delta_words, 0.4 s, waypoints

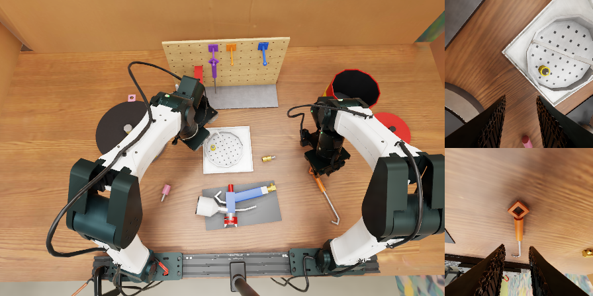R 285 737 183, 14 93 -34, 93 0 38, 31. L -91 721 285, 10 99 10, 77 -1 -64, 40. Camera 801, -1 94 34, 100 1 0

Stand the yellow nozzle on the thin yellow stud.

R right 0 tipaway 0 open 1 L right 35 down 8 near 9 tipaway 1 cw 15 tipright 1 close 5
